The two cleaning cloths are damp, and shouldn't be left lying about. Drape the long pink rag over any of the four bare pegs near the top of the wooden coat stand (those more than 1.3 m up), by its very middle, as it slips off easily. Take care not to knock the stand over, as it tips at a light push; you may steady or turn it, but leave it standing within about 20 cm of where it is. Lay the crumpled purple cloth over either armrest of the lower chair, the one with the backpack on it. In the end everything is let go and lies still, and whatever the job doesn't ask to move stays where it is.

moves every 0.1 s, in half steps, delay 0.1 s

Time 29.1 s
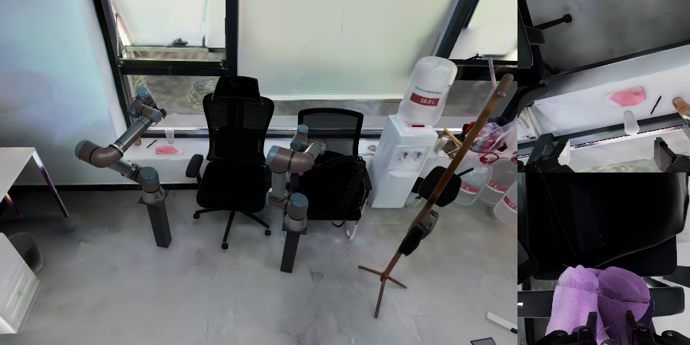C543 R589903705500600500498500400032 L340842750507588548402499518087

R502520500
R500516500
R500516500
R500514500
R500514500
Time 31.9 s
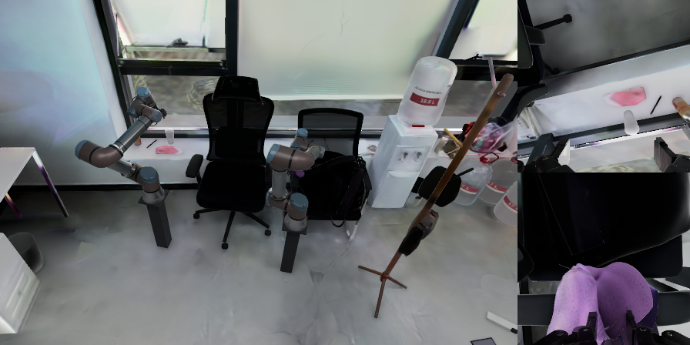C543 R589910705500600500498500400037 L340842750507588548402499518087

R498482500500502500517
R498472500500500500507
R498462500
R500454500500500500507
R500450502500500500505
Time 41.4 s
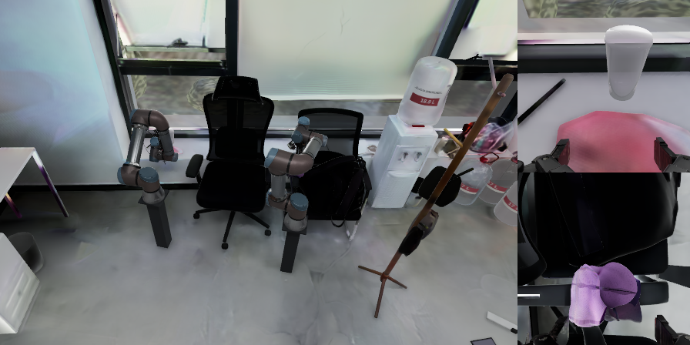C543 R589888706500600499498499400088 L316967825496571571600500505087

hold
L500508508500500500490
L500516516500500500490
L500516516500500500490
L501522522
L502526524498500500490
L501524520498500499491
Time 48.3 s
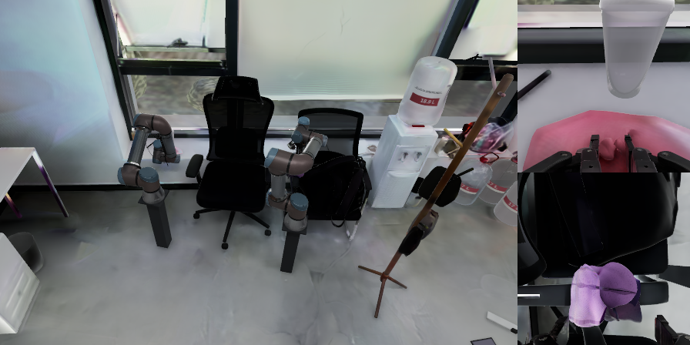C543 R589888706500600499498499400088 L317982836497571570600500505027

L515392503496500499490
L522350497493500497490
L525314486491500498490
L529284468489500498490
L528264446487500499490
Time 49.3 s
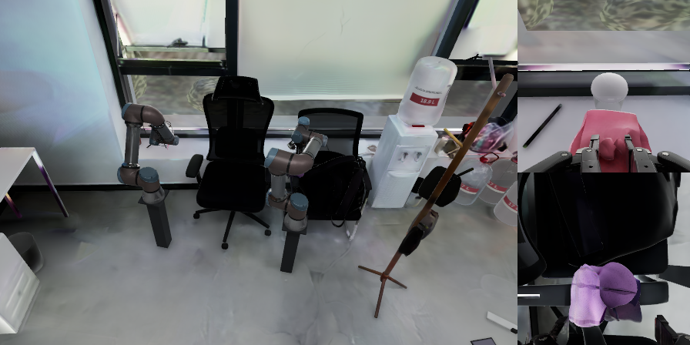C543 R589888706500600499498499400088 L323931825498578563600499505027

L505314339488500501490
L500330325486500501490
L497354322488500501490
L492380329488500501490
L492408344490500500490
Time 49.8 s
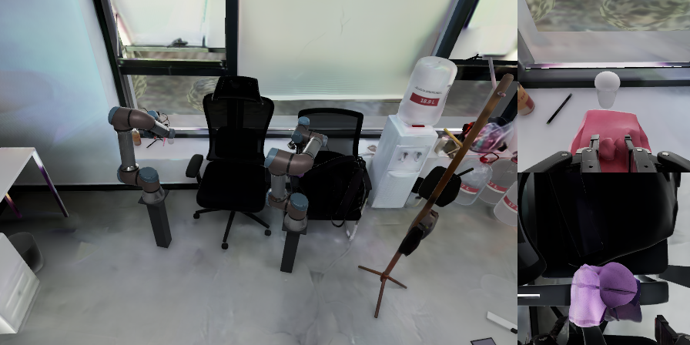C543 R589888706500600499498499400088 L324907804498581558600499505027

L492432370492500500490
L493454403
L495472437
L498484464
L497492480
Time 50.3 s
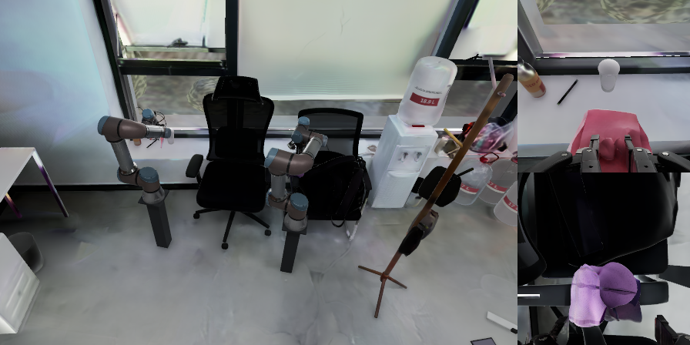C543 R589888706500600499498499400088 L323897785498584555600499505027

L498496490
L499498496
hold
hold
hold
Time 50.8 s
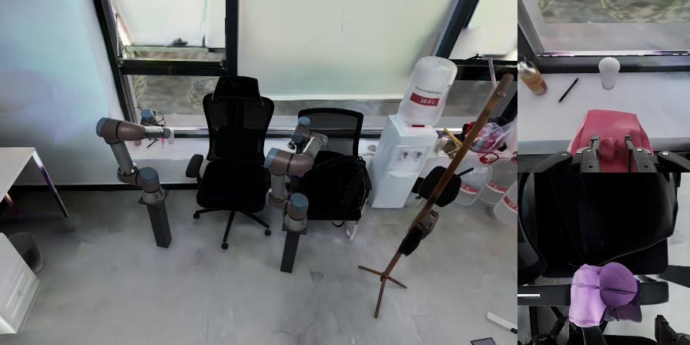C543 R589888706500600499498499400088 L323896784498584554600499505027

hold
L513494501
L545474491501508496490
L595444475504516491490
L651408452507528486490
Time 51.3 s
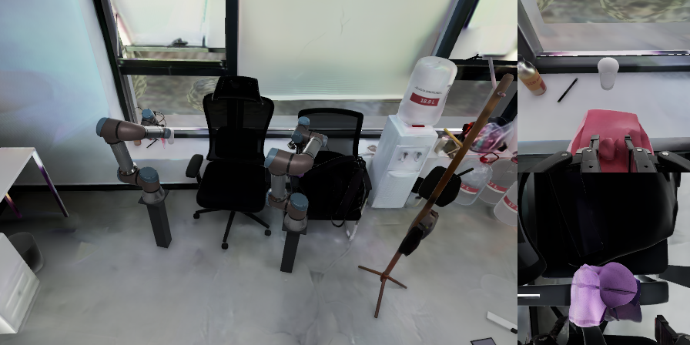C543 R589888706500600499498499400088 L324896784499584555600499504027

L701376420509540479490
L668396427508534482490
L688382392507542478490
L698374356506548474490
L658398376503540479490
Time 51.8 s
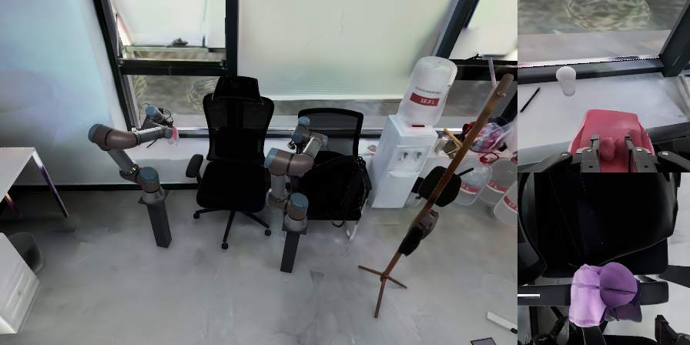C543 R589888706500600499498499400088 L350880774516581557599490486027

L665388340502548475490
L656388309499552471490
L620412340499542478490
L610412316498548476490
L591418304496550474490
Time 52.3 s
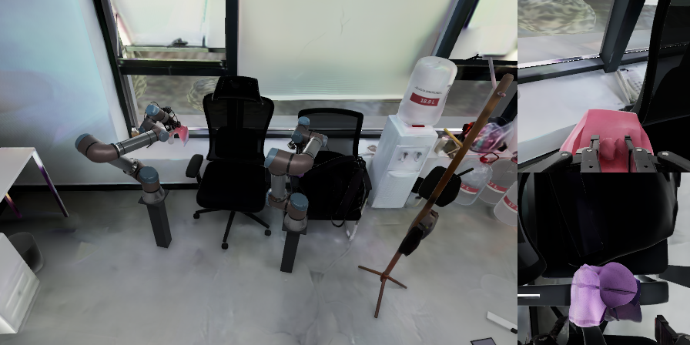C543 R589888706500600499498499400088 L376862748541576550589477461027

L574424291494554473490
L554434296492552473490
L534448321493546477490
L517466364494536483490
L508480412495524489490
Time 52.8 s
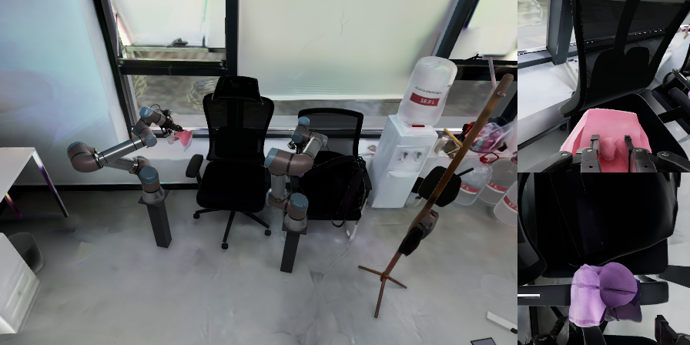C543 R589888706500600499498499400088 L386852720562570535573465441027

L502490448497514495490
L500496473498506499490
L499498488
L499500494
hold
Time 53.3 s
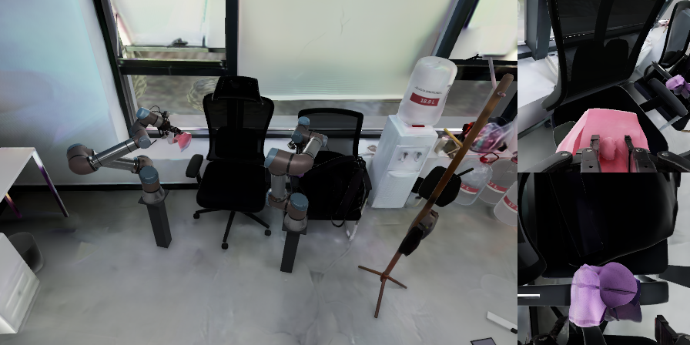C543 R589888706500600499498499400088 L386851714565570530569463438027

hold
hold
hold
L505500503
L514502507497498503490
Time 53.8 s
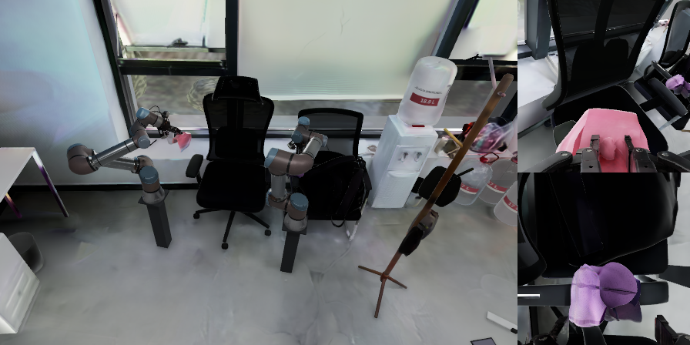C543 R589888706500600499498499400088 L386851713565570530569463438027

L530506515492494508490
L554514526487488515490
L578522535481484523490
L604532541478478530490
L629542543477474534490
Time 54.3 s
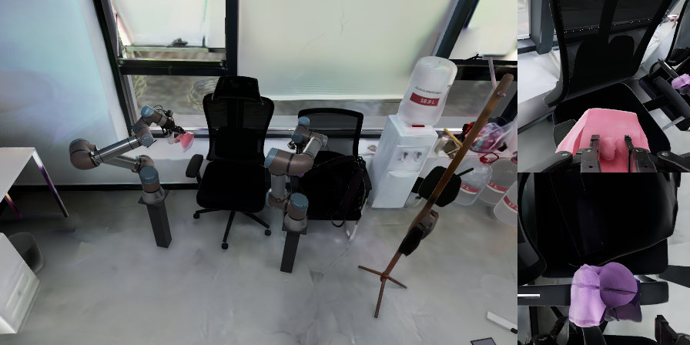C543 R589888706500600499498499400088 L393852717559575529574464444027

L656554541479468540490
L680568538484464545490
L702582528489462548490
L720598516497460550490
L734614500506460550490
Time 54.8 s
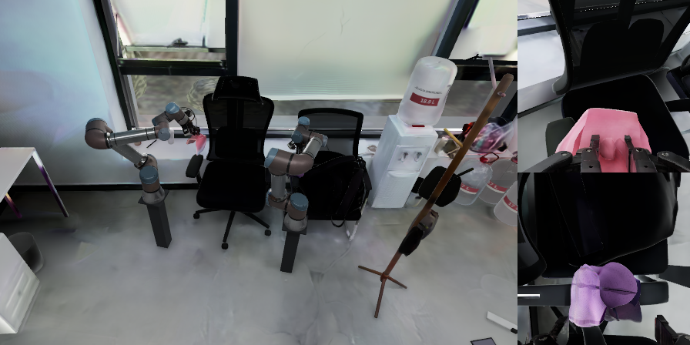C543 R589888706500600499498499400088 L418861722536589529589477461027

L683594494507470537490
L690606478515472536490
L695620462520474534490
L711642444529474534490
L667618450525480527490
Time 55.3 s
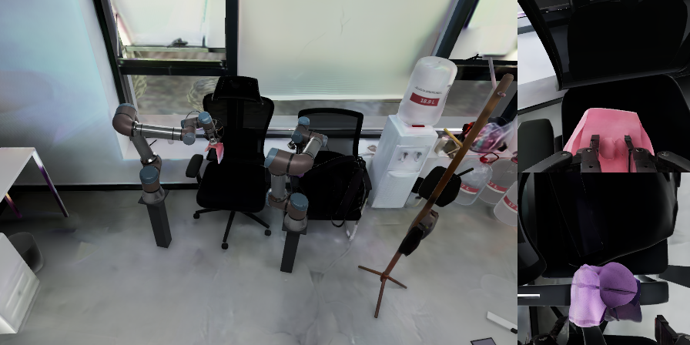C543 R589888706500600499498499400088 L448877720511592539597498476027

L670630435531482526490
L667642423534486523490
L671656408540488519490
L634628425532492515490
L628632416534494513490
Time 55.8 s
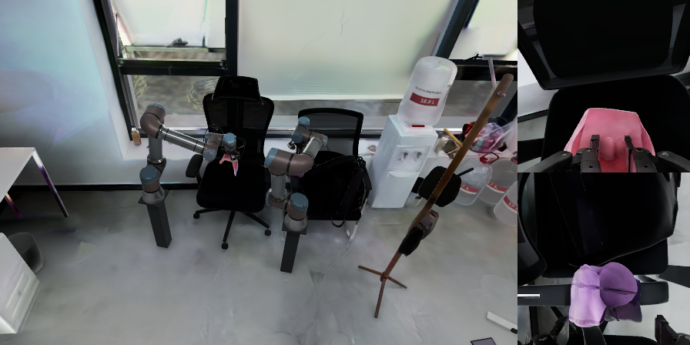C543 R589888706500600499498499400088 L474897709496584554598514486027

L616632415533496509490
L610636410534498506490
L599630413532500505490
L581614423528500504490
L556588443521500503490
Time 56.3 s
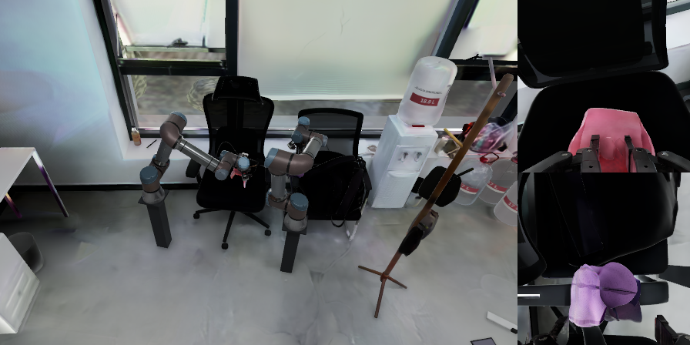C543 R589888706500600499498499400088 L491915697492573567598520490027

L536558463515500501490
L520536479508500500490
L510520489
L503512495
L500508498
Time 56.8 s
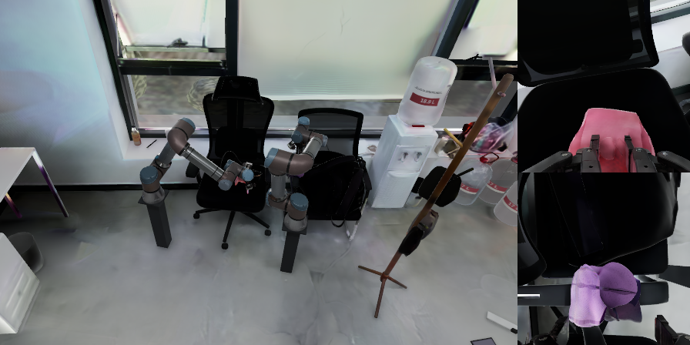C543 R589888706500600499498499400088 L495922692492569572598520491027

L500508500
L500506500
L500504502
L499502502
hold
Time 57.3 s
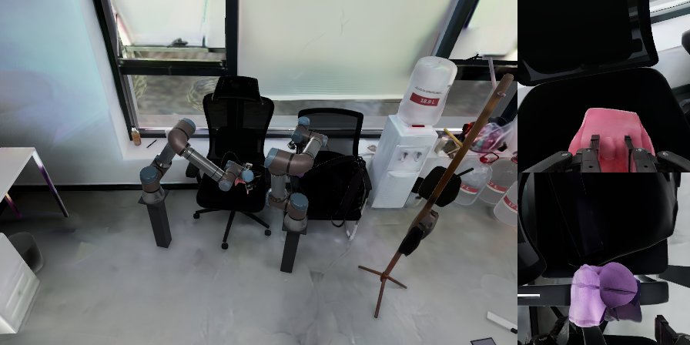C543 R589888706500600499498499400088 L495923692492569572597520491027

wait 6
L490504500500500502490
L480508501
L469512501
L462516503499500504490
L459518501499500504490
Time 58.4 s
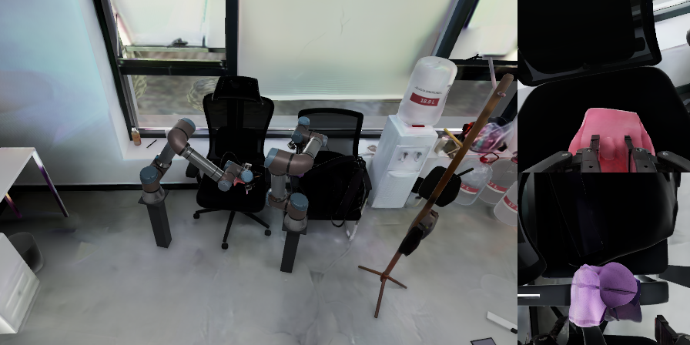C543 R589888706500600499498499400088 L492924693491569572597522491027

L457518502499500506490
L455520502499502506490
L455520502502502508490
L456520504502502508490
L456520504502500510490
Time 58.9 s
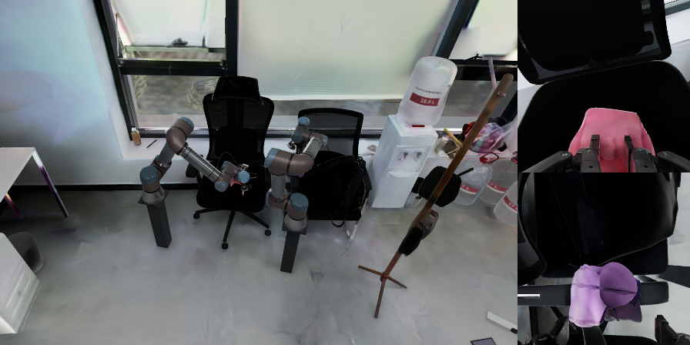C543 R589888706500600499498499400088 L486927693489569572596525491027

L456520504501500512490
L455520502501500514490
L455520502502500516490
L455520502502500516490
L455520502502500518490
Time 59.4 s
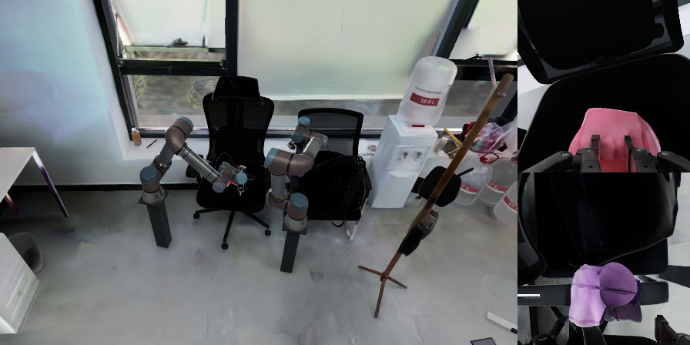C543 R589888706500600499498499400088 L479929694485567572595531491027

L455522502502500518490
L455522502501500520490
L455524502501500520490
L455526502501500520490
L455528502503500520490
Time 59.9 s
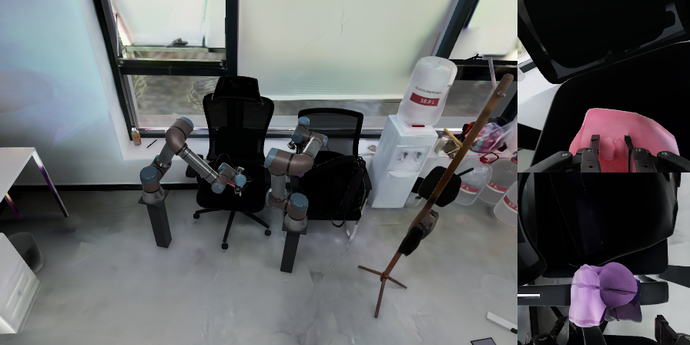C543 R589888706500600499498499400088 L473932694479565573592539491027

L458530504503500520490
L458530504503500522490
L458532504503500522490
L460532503501500522490
L462532503503500520490
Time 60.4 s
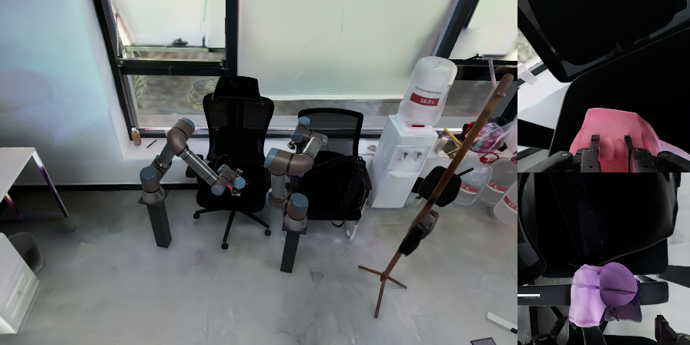C543 R589888706500600499498499400088 L466936695472562574586550492027

L464530502503500520490
L466530502502500518490
L469526501502500516490
L471526501501500512490
L475524500500502510490
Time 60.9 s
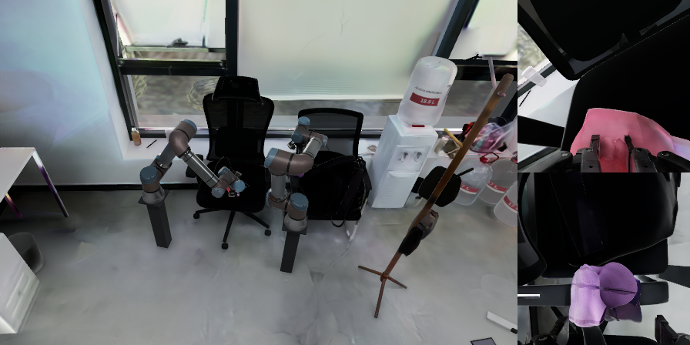C543 R589888706500600499498499400088 L461940696466558574582557492027

L478522501500502508490
L480520501500502508490
L482518500502500508490
L484518500501500506490
L488516501
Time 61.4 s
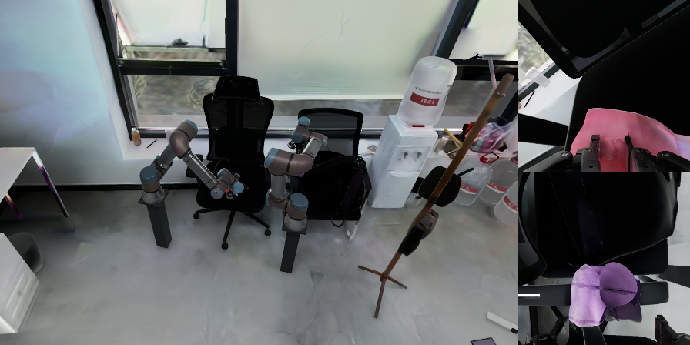C543 R589888706500600499498499400088 L458943696464557574579560492027

L488514501501500504490
L490514500
L490512500501500504490
L490512500
L492512500
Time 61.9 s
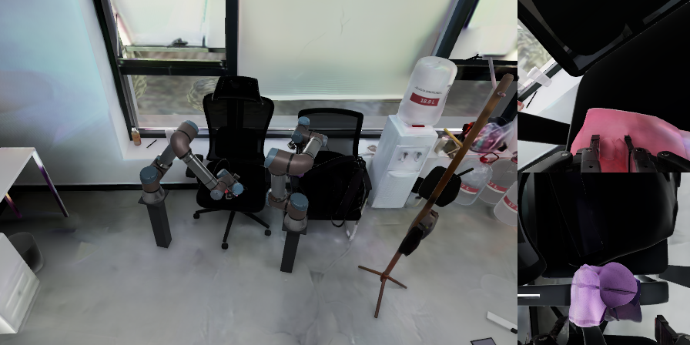C543 R589888706500600499498499400088 L457944696463556574578562492027

L492510500501500504490
L492510500
L494510499
L494510499
L494510499501500504490
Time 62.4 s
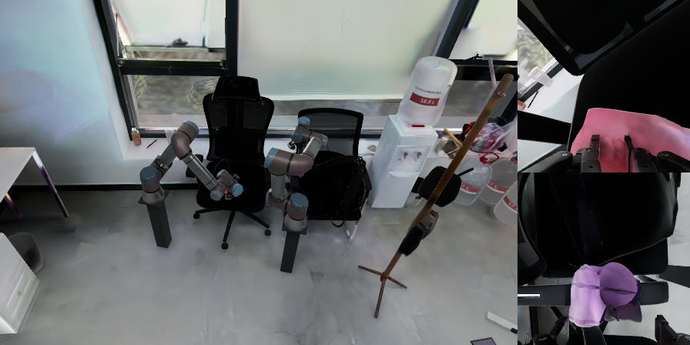C543 R589888706500600499498499400088 L455945696463555575578563493027

L494508499
L494508499
L494508499
L492508500
L492510500499500504490
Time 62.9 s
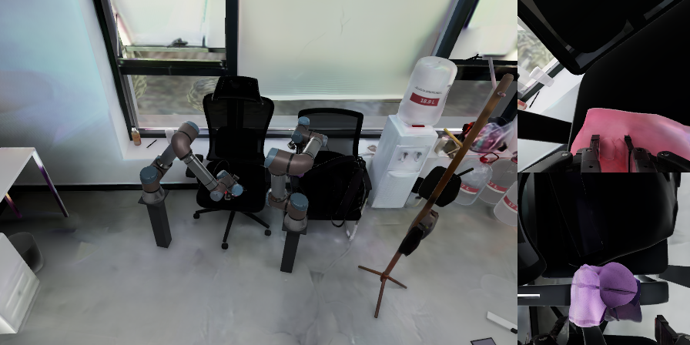C543 R589888706500600499498499400088 L455946696462555575577563493027

L494508499
L496508499
L498506499
L498504499
hold
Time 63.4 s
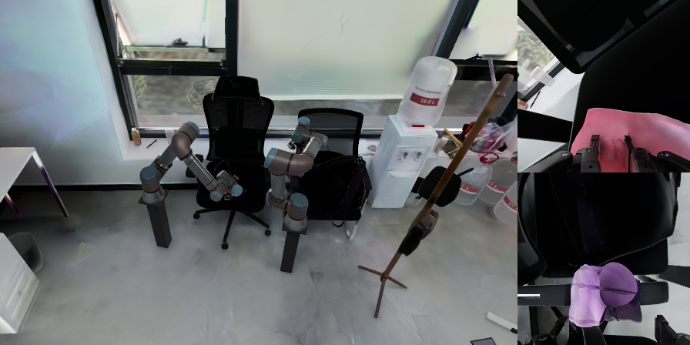C543 R589888706500600499498499400088 L454947696461554574576565493026

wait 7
L502510500
L504520499501500498490
L504522499
L508524500
L512524499501500496490
L516524498501500494490
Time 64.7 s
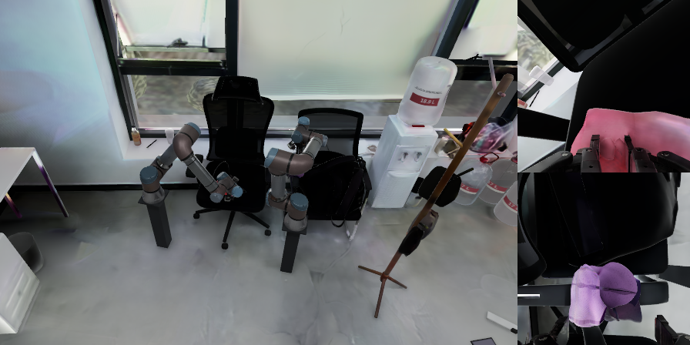C543 R589888706500600499498499400088 L454950696461554575576564493026

L518524498499500488490
L518522500500500482490
L518520500499500478490
L514516499499500480490
L514514499498500474490
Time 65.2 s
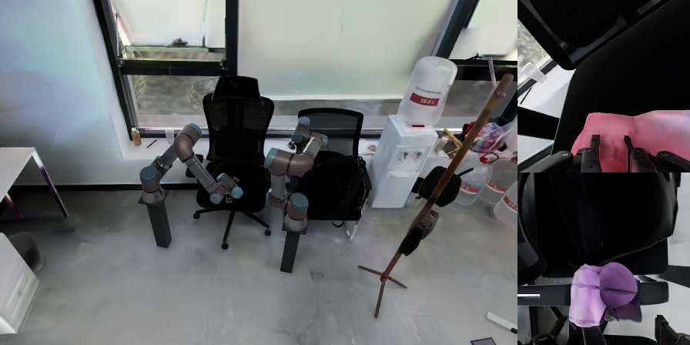C543 R589888706500600499498499400088 L457953696466557575581558493026

L514512499497500470490
L512512499496500466490
L510510500497500470490
L508508500497500468490
L506508501496500466490
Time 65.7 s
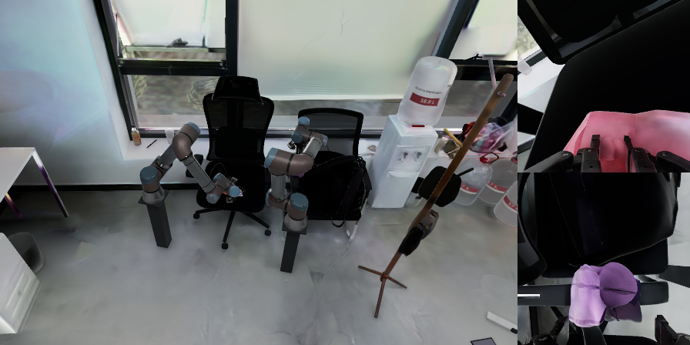C543 R589888706500600499498499400088 L459956695475563574589545492026

L506508501496500464490
L504508501496500466490
L504506501497500468490
L502506500497500470490
L500506500497500472490
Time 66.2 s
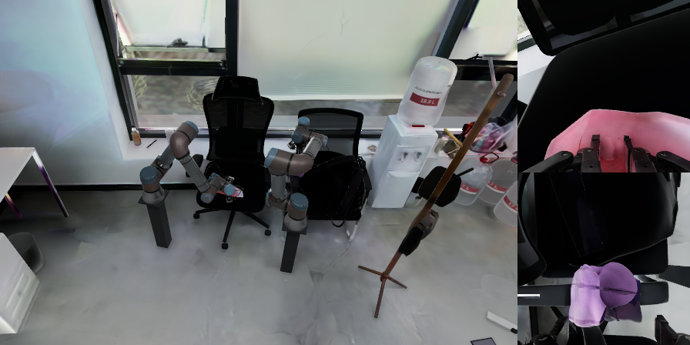C543 R589888706500600499498499400088 L460957695485567572595531491026

L500506500498500474490
L500506500498500474490
L500504502499500478490
L500504502499500478490
L500504502499500478490
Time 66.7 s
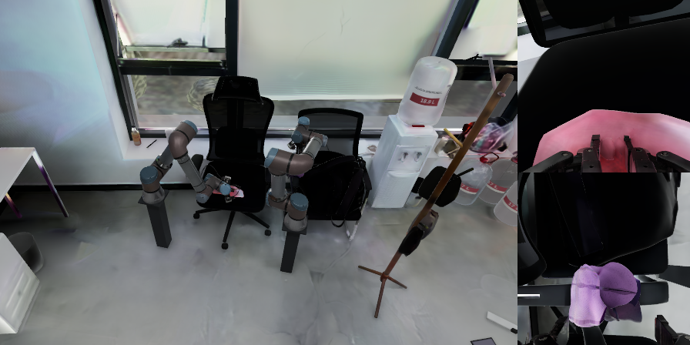C543 R589888706500600499498499400088 L460958695495570572598517491026

L500504500498500476490
L500504500498500474490
L500504500498500474490
L500504500497500478490
L498502500498500484490
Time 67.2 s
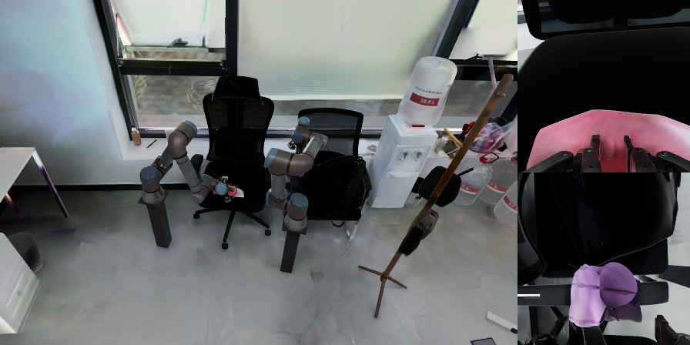C543 R589888706500600499498499400088 L460959695503570571599506491026

L498502500498500490490
hold
hold
hold
hold
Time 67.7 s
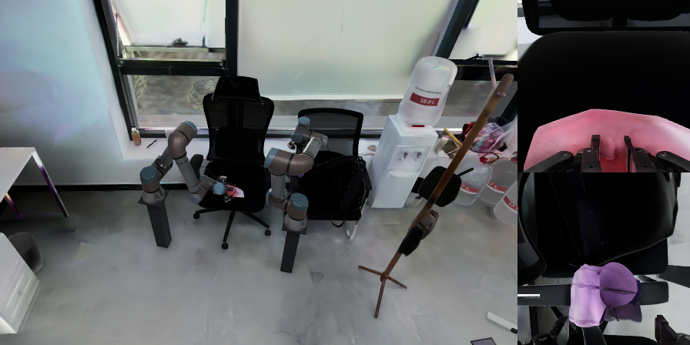C543 R589888706500600499498499400088 L460959695507571571600500490026

hold
L498498500
hold
L498496500500500500514
L496496501500500500506
L498490500500500498519
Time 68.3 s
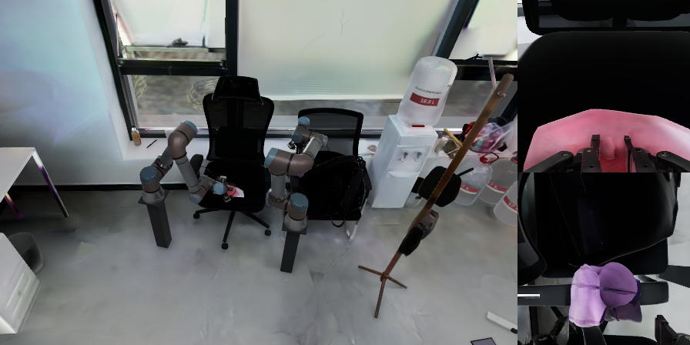C543 R589888706500600499498499400088 L460959695507571570600500491026

L498484499500500498519
L499472494500500498519
L498464490500500498517
L497458486500500500506
L497464488500500500505
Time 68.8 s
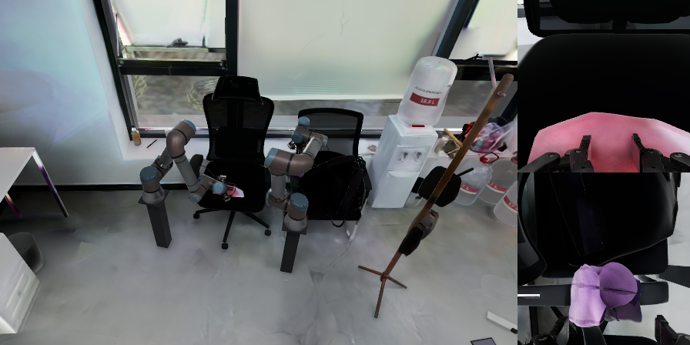C543 R589888706500600499498499400088 L460957695507571570600500490047

L497462488500500500505
L497462488500500500505
L499458486500500500505
L499464488
L500474492
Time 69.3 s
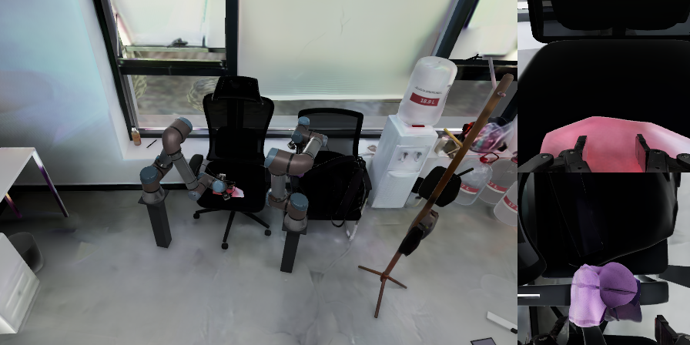C543 R589888706500600499498499400088 L459951693507571570600500490054

L501484496
L501490498
L500494500
L500496500
hold
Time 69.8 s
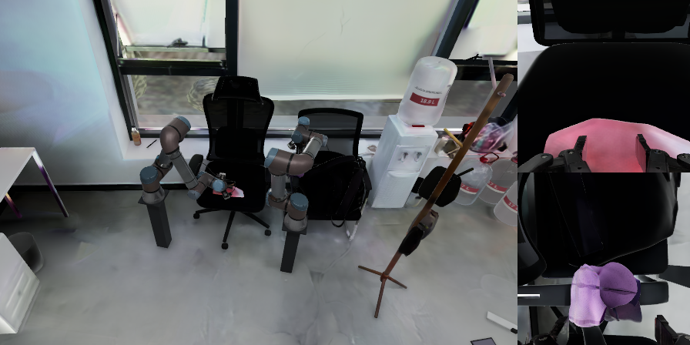C543 R589888706500600499498499400088 L459949692507571570600500490054

hold
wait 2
L500494500
L501478496498500499500
L500450492496500499500
L499414488492502500500
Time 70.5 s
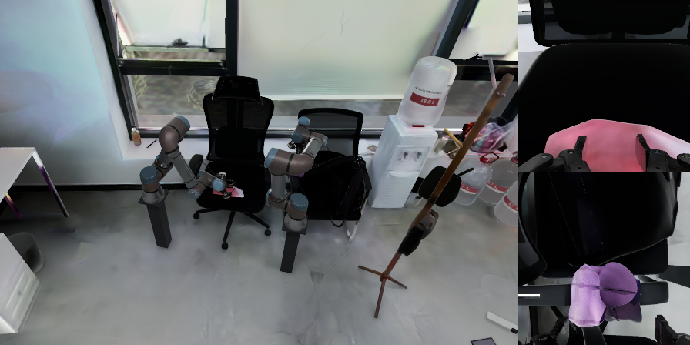C543 R589888706500600499498499400088 L459948692507571570600500490054

L494378485489504498500
L486344485485506499500
L470314487483508498500
L452292489481508498500
L427276495479510499500
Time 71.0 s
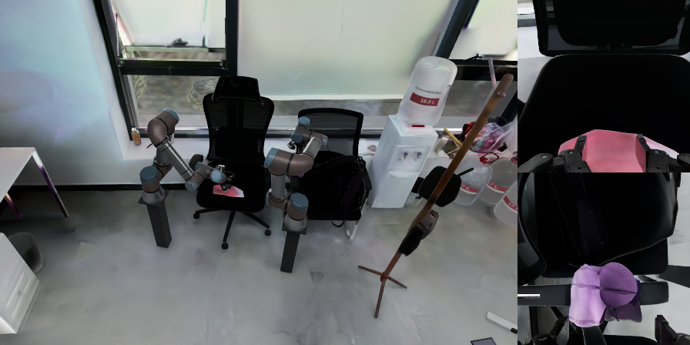C543 R589888706500600499498499400088 L457926690509576565599498488054

L402268503479512497500
L375268511479512497500
L396324510483510498500
L377334519483512498500
L360344525483512496500
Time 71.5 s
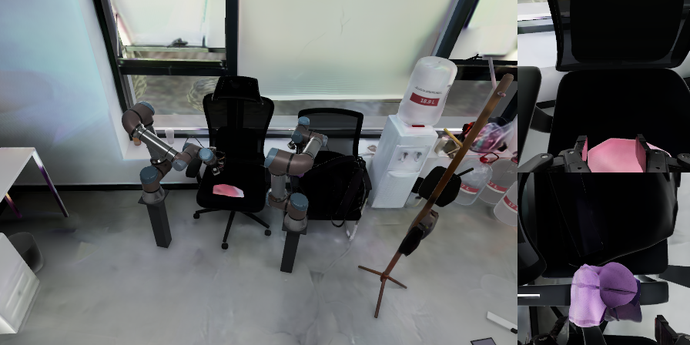C543 R589888706500600499498499400088 L442894690514582556598495483054

L335346531481514496500
L316354537480514494500
L306372542481514496500
L307396544483514496500
L319420541483512496500
